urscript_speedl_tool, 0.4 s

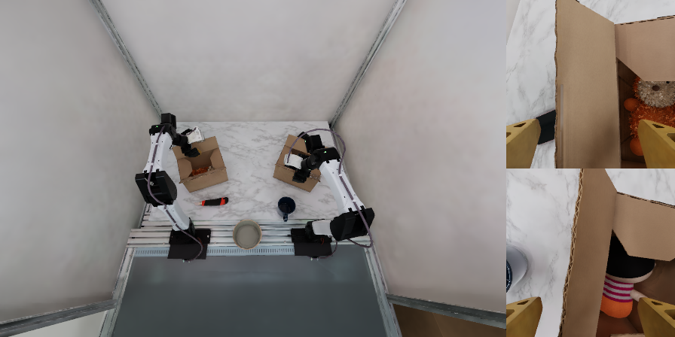R 219 778 431, -25 93 27, 26 -20 94, 75. L -284 776 575, 44 82 36, 32 24 -92, 75. Camera 984, 1 87 49, 100 -1 0

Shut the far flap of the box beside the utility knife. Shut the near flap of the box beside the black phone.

speedl(in_tool([-0.001, 0.058, -0.016, -0.01, 0.01, -0.03]), a=5) # right
rq_move(51) # right
speedl(in_tool([0.015, 0.054, -0.022, -0.09, 0.01, -0.14]), a=5) # left
rq_move(49) # left
